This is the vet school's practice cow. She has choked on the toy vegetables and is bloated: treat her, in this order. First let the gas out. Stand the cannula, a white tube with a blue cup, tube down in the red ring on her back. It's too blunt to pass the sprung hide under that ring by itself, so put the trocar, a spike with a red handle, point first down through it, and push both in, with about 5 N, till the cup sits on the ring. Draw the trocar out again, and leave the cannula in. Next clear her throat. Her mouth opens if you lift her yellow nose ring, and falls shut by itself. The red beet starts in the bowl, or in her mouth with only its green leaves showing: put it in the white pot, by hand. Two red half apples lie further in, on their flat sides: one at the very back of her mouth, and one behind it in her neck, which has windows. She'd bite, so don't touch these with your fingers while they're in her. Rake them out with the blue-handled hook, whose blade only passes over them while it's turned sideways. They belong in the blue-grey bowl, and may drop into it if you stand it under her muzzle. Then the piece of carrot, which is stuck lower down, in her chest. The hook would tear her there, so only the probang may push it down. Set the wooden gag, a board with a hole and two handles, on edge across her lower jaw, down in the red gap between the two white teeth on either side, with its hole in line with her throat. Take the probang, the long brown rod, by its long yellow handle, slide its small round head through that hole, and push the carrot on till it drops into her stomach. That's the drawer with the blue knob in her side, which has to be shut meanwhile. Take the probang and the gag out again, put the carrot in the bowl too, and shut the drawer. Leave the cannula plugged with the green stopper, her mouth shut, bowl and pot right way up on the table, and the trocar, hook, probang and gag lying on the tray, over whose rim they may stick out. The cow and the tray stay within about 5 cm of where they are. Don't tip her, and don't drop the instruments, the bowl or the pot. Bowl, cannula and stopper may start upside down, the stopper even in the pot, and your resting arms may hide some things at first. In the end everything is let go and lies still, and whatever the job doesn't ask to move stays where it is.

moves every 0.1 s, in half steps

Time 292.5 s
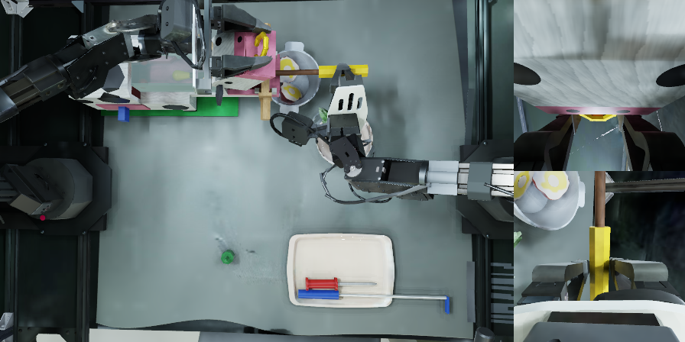C587 R528679301495551586505586449021 L496646300600509498502502600040

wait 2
R525500500
R547498501
R566498500
R572498499
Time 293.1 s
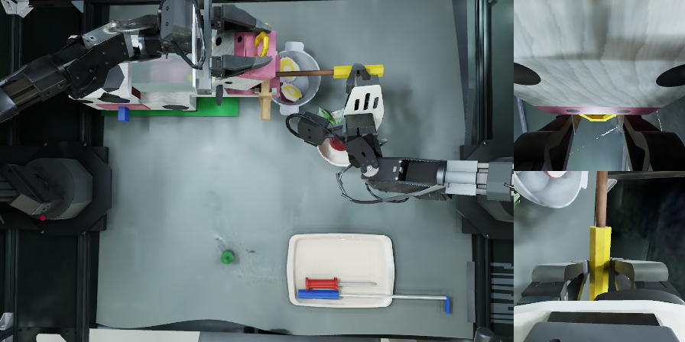C587 R536679301496551586507586449021 L496646300600509498502502600040

R575500498501502504490
R575500498500502506490
R575500498500502506490
R573500498
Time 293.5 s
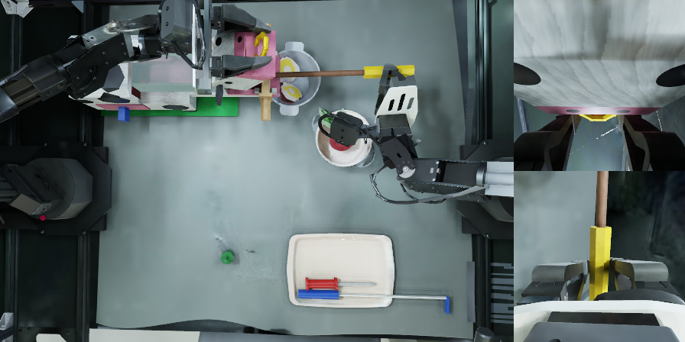C587 R550680301496551586506586449021 L496646300600509498502502600040

R571500497
R566502498
R554500499
R540500498
